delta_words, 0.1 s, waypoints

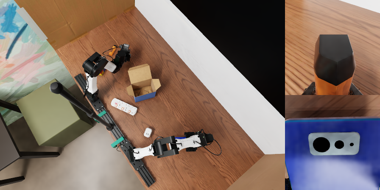R 333 1310 71, -7 100 -1, 3 -1 -100, 76. L -100 1257 778, 32 35 88, 94 0 -34, 21. Camera 1349, 1 95 31, 100 -1 0

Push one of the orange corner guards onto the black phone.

R left 30 up 70 away 40 tipaway 5 cw 3 tipright 5 close 41 L right 10 up 70 near 20 tipnear 4 cw 11 tipright 6 close 21
